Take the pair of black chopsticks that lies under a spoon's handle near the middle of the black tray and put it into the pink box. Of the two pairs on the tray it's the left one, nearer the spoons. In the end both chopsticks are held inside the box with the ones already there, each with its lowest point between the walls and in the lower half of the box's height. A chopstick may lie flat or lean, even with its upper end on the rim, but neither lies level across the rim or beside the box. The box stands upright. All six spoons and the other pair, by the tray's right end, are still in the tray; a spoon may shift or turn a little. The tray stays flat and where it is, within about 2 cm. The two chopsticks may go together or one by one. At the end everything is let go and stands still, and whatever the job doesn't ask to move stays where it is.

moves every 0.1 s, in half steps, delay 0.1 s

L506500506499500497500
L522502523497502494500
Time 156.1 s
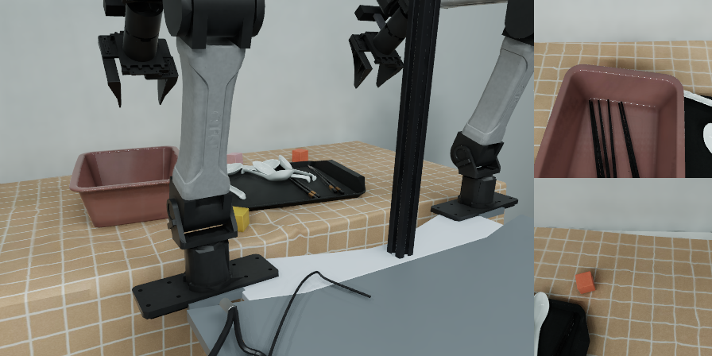C517 R565528533462567564587503549074 L437529461468568565590500544073

L548506546490506485500
L582518568481508476500
L615540579468508470500
L642560573458504469500
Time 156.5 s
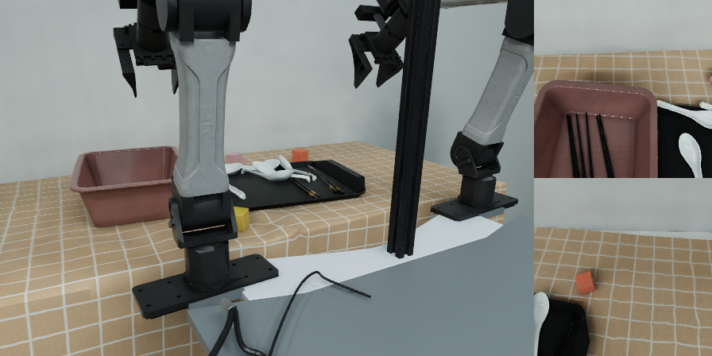C517 R565528533462567564587503549074 L443525469473568569592497539073

L668570564451502469500
L685578548445498476500
L696584527443496484500
L698590505443494492500
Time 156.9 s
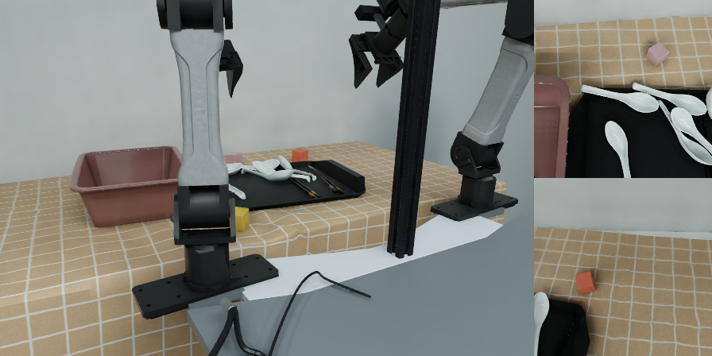C517 R565528533462567564587503549074 L470530487491580560595488530073

L688592482445492501500
L666590463451490508500
L634584451457488513500
L597572449463488514500
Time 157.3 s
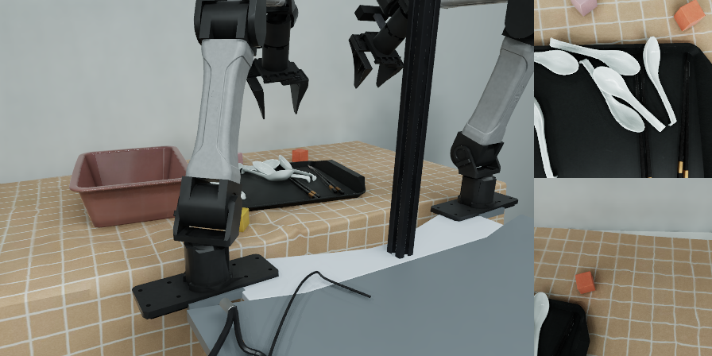C517 R565528533462567564587503549074 L510542491498591541596490525073

L552554457472488515500
L513540466479488514500
L486530475484488514500
L480526483486490513500
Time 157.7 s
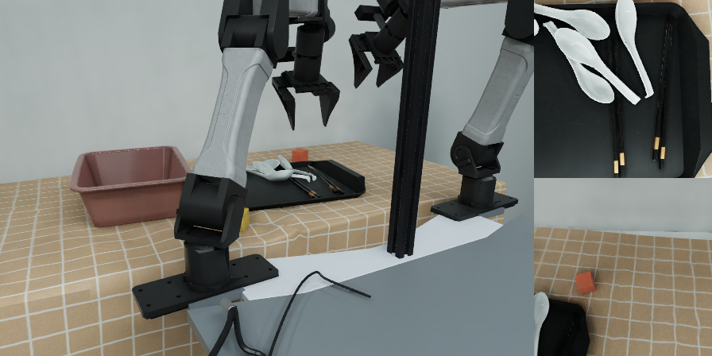C517 R565528533462567564587503549074 L523546487496594534596495527073

L483526484487494511500
L487526486488496510500
L487528486486496509500
L488526489489496508500
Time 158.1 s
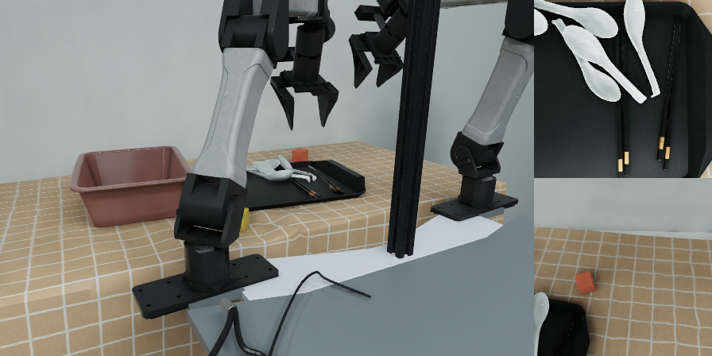C517 R565528533462567564587503549074 L521547486493594532596497529073

L493518492492498507500
L496506495
hold
hold
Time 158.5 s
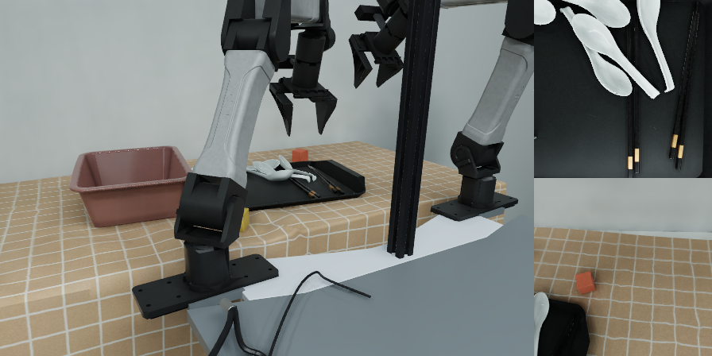C517 R565528533462567564587503549074 L520550485489596527595502531073

L503498504
L503498504
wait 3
L504522509499500497493
L505544516497500496493
L508568523495500497489
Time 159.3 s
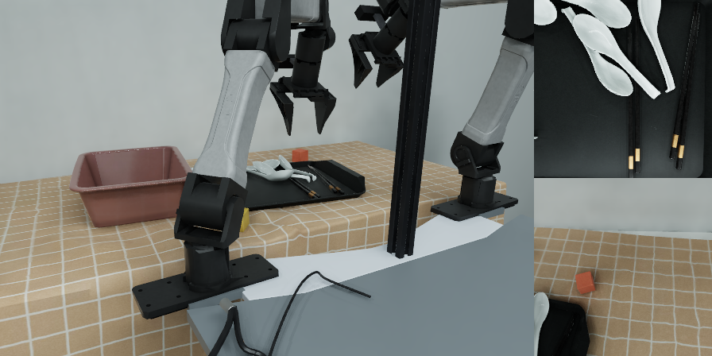C517 R565528533462567564587503549074 L520550485489596527595502531070

L507590526491500495500
L508602524489500494486
L508600524490500493500
L511596522493500492491
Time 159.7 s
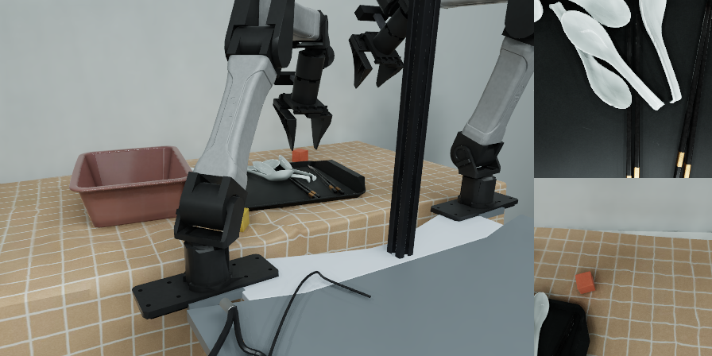C517 R565528533462567564587503549074 L520561488488596524595504532050

L513586518496502491500
L512568511496502491500
L510560507497502492500
L508554506499502493500
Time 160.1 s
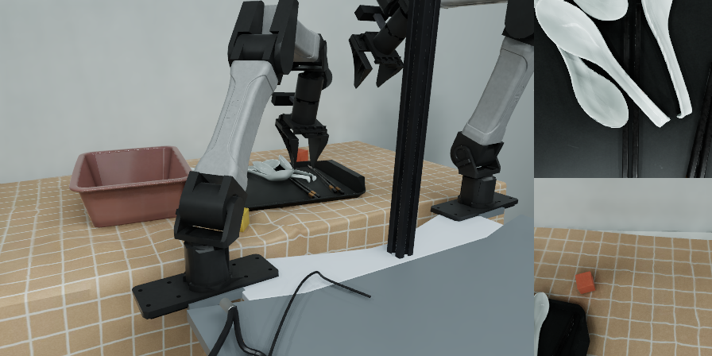C517 R565528533462567564587503549074 L521571491488597522594504532045

L505554503499502493500
L504552500497502494500
L504546500497502494500
L504542500497502494500
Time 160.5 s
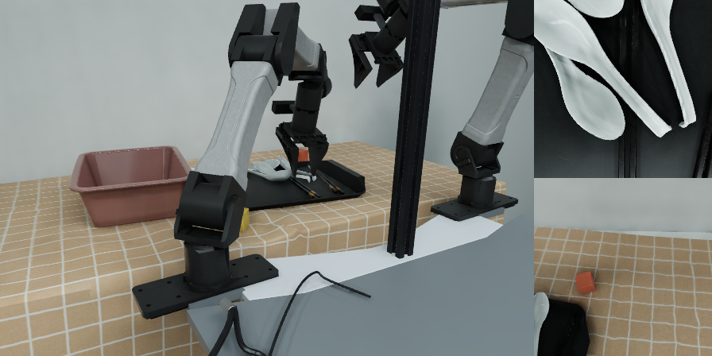C517 R565528533462567564587503549074 L521577491488597523594504533045

L505540496497502494500
L503540495497502494500
L504542493496502495500
L503538495496502495500
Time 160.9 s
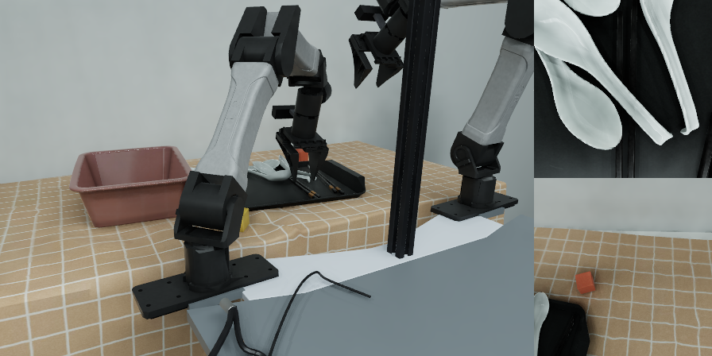C517 R565528533462567564587503549074 L521579492489597523594503533045

L503532495496502495500
L502528492494502494500
L503524490494502494500
L501524489494502494500
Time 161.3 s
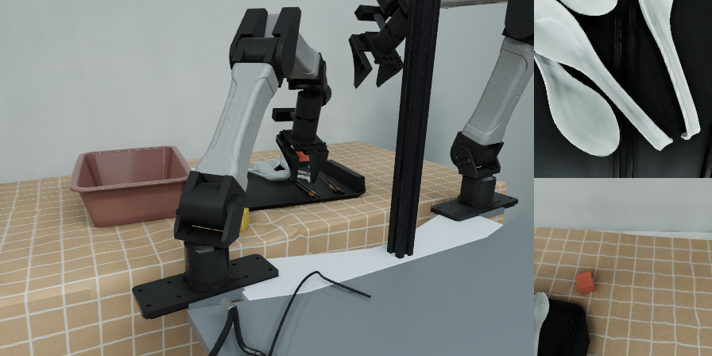C517 R565528533462567564587503549074 L521581492489597524594503533045

L501524489494502494500
L501524489494502494500
L500520491495502497500
L502512496
L503504499
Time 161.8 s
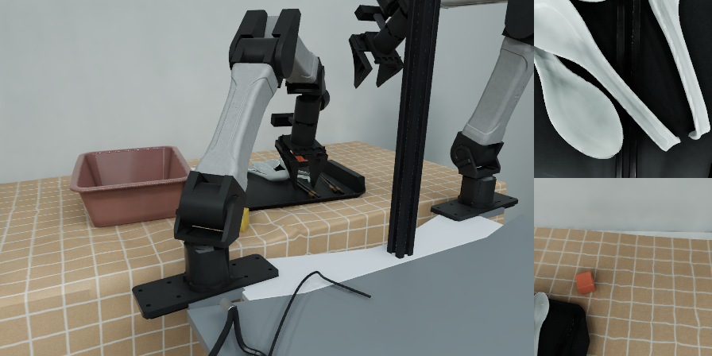C517 R565528533462567564587503549074 L521584491490597521594502533045

hold
hold
hold
hold
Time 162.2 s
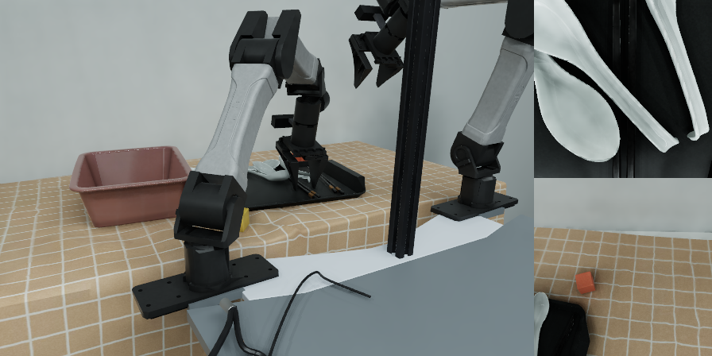C517 R565528533462567564587503549074 L521584491491597521595502532045

L498498499500500500481
L498498499500500500481
L498498499500500500489
L496498498499500502509
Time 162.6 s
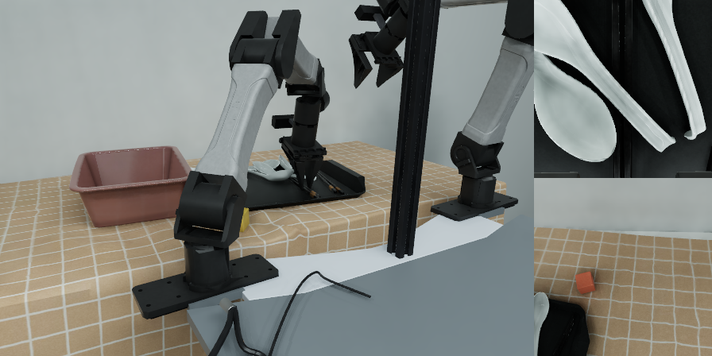C517 R565528533462567564587503549074 L522584491492597521595501532017

hold
L504498502
L504498502
L502498501503498499474
L502498501503498499474
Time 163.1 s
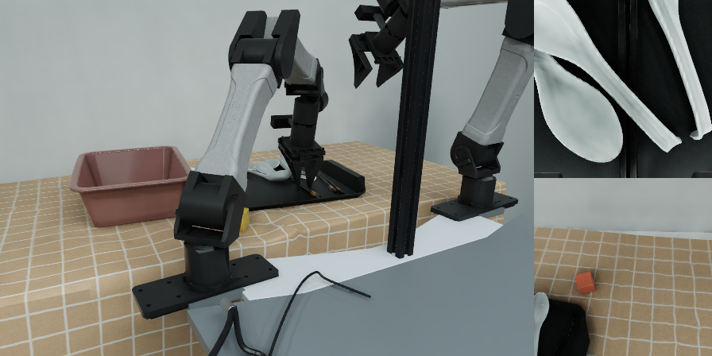C517 R565528533462567564587503549074 L521584491492598521595501531020

L500498500502498501487
L498498499500498500491
L498498499500498500491
L498498499500498500491
L498486508503498499491
L497476519504496497491
L494470520498496495491
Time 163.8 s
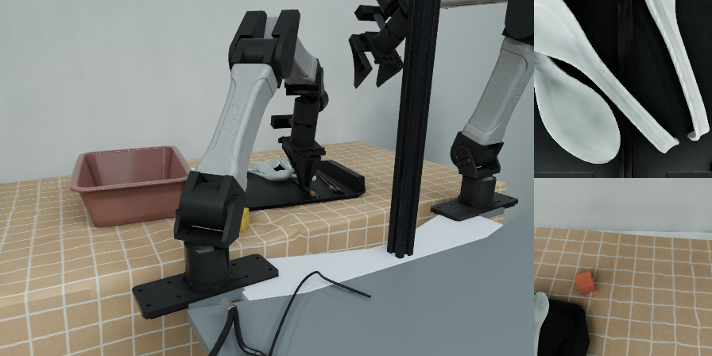C517 R565528533462567564587503549074 L521584491492597521595501531009

L491464520494496494491
L492464516489496492491
L491472504481498492491
L505472473481502492491
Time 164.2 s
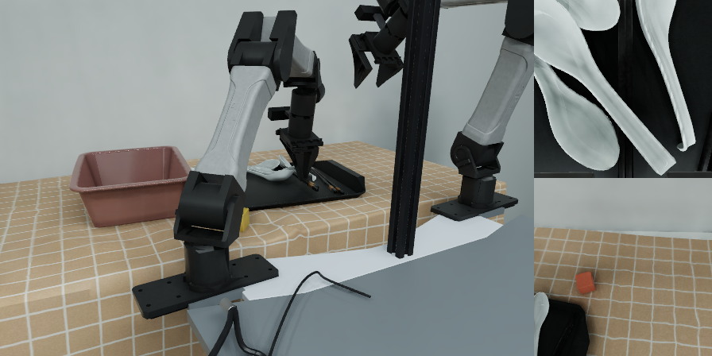C517 R565528533462567564587503549074 L520579495493597522594499534009

L518464453481506492491
L527462428480508491491
L531458415480508491491
L537452404481506490491
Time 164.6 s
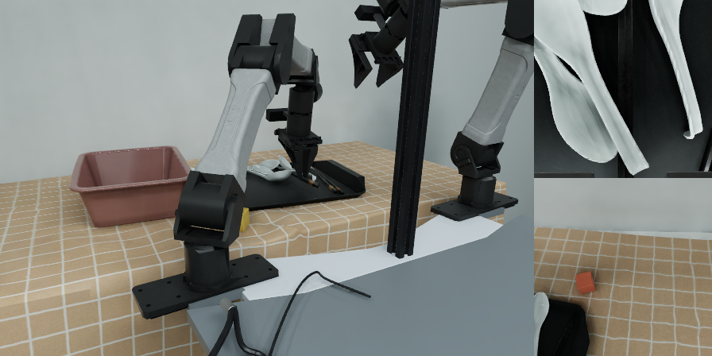C517 R565528533462567564587503549074 L521579491495599513594500534009

L540444403481504488491
L540448408489502487491
L539454410494500490491
L539462410499500493491
